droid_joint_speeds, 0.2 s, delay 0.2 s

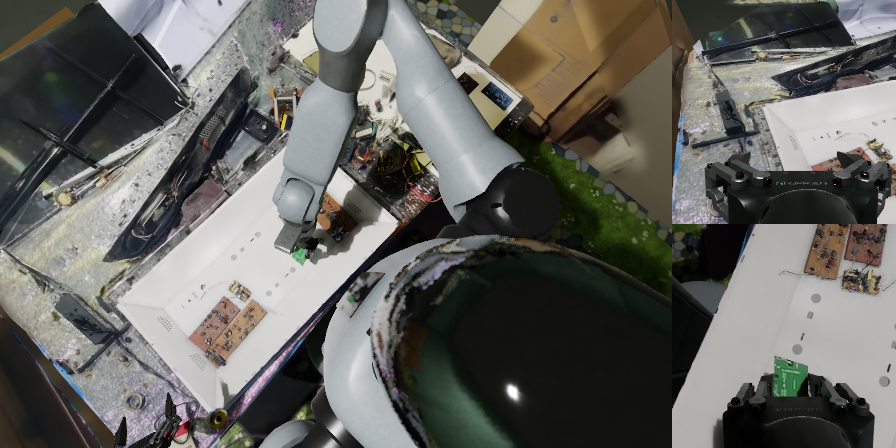R joints -145 -76 67 114 71 -25 -5, 266 -10 94, -8 25 -96, 97 26 -1, 40. L joints 112 -69 -90 -114 -13 28 68, 292 459 223, 74 -31 -60, -38 -93 1, 102. Camera 101 35 1076, 14 -17 -97, -78 -63 0

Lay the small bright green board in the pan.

[-0.13, -0.33, 0.12, -0.38, -0.04, 0.02, -0.21, 0.68, 0.00, 0.00, 0.00, 0.00, 0.00, 0.00, 0.00, 0.00]
